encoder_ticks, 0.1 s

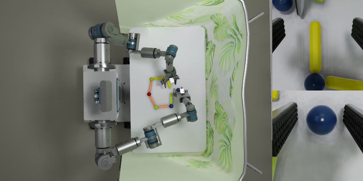R joints 166 -108 -92 -8 17 81 -82, 542 29 22, -4 34 -94, 99 13 1, 52. L joints 48 94 97 79 -29 -106 -129, 470 63 79, 15 -46 -88, -95 -31 0, 73. Camera 163 26 1991, 2 0 -100, 100 -2 2
3934,821,1005,1955,2241,2971,1115,52,2591,3114,3157,2949,1716,846,584,73

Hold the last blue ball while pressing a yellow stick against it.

3932,820,1007,1903,2237,3019,1130,56,2591,3111,3156,2947,1715,846,586,75
